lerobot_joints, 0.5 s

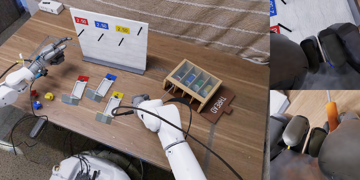R joints -32 -62 -36 -115 -108 51 2, 534 -249 55, 54 -43 -73, -32 -90 30, 19, tips -12 -153 232, -9 -175 232, 4 -138 136, 28 -137 128, 37 -151 114. L joints 46 30 22 -73 -40 -16 -4, 664 208 173, 40 -90 16, 84 29 -47, 95, tips -67 117 222, -70 226 219, -24 140 125, -1 144 121, 16 150 113. Camera 84 -330 901, 52 18 -84, 33 -94 0
{"right_j1.pos": -31.5, "right_j2.pos": -62.3, "right_j3.pos": -36.2, "right_j4.pos": -115.0, "right_j5.pos": -107.7, "right_j6.pos": 50.8, "right_j7.pos": 2.0, "right_grip.pos": 20, "right_thumb_x.pos": -11.9, "right_thumb_y.pos": -153.1, "right_thumb_z.pos": 232.3, "right_index_x.pos": -8.7, "right_index_y.pos": -175.2, "right_index_z.pos": 232.0, "right_middle_x.pos": 3.6, "right_middle_y.pos": -138.4, "right_middle_z.pos": 135.9, "right_ring_x.pos": 28.3, "right_ring_y.pos": -136.7, "right_ring_z.pos": 127.7, "right_little_x.pos": 36.5, "right_little_y.pos": -150.9, "right_little_z.pos": 113.9, "left_j1.pos": 45.9, "left_j2.pos": 30.2, "left_j3.pos": 22.2, "left_j4.pos": -73.4, "left_j5.pos": -40.1, "left_j6.pos": -15.8, "left_j7.pos": -4.3, "left_grip.pos": 100, "left_thumb_x.pos": -67.5, "left_thumb_y.pos": 117.3, "left_thumb_z.pos": 221.6, "left_index_x.pos": -70.0, "left_index_y.pos": 226.4, "left_index_z.pos": 219.2, "left_middle_x.pos": -24.3, "left_middle_y.pos": 140.5, "left_middle_z.pos": 124.6, "left_ring_x.pos": -0.7, "left_ring_y.pos": 144.1, "left_ring_z.pos": 121.2, "left_little_x.pos": 16.1, "left_little_y.pos": 150.4, "left_little_z.pos": 113.2}

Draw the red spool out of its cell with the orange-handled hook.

{"right_j1.pos": -40.3, "right_j2.pos": -66.6, "right_j3.pos": -32.0, "right_j4.pos": -125.2, "right_j5.pos": -101.1, "right_j6.pos": 48.8, "right_j7.pos": 11.0, "right_grip.pos": 0, "right_thumb_x.pos": -11.9, "right_thumb_y.pos": -153.0, "right_thumb_z.pos": 232.4, "right_index_x.pos": -8.7, "right_index_y.pos": -175.2, "right_index_z.pos": 232.0, "right_middle_x.pos": 3.6, "right_middle_y.pos": -138.4, "right_middle_z.pos": 135.9, "right_ring_x.pos": 28.3, "right_ring_y.pos": -136.7, "right_ring_z.pos": 127.7, "right_little_x.pos": 36.5, "right_little_y.pos": -150.9, "right_little_z.pos": 113.9, "left_j1.pos": 45.9, "left_j2.pos": 30.2, "left_j3.pos": 22.2, "left_j4.pos": -73.4, "left_j5.pos": -40.1, "left_j6.pos": -15.8, "left_j7.pos": -4.3, "left_grip.pos": 100, "left_thumb_x.pos": -67.5, "left_thumb_y.pos": 117.3, "left_thumb_z.pos": 221.6, "left_index_x.pos": -70.0, "left_index_y.pos": 226.4, "left_index_z.pos": 219.2, "left_middle_x.pos": -24.3, "left_middle_y.pos": 140.5, "left_middle_z.pos": 124.6, "left_ring_x.pos": -0.7, "left_ring_y.pos": 144.1, "left_ring_z.pos": 121.2, "left_little_x.pos": 16.1, "left_little_y.pos": 150.4, "left_little_z.pos": 113.2}
